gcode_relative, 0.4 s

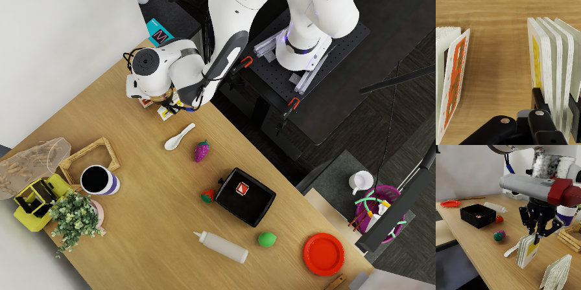R 496 -152 330, -2 0 -100, 0 100 0, 19. Camera 649 244 1474, -15 -15 -98, -71 70 0

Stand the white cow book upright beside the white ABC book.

G91 G1 X0.8 Y-1.8 Z-23.2 A0.0 B0.2 C0.0 S0.2
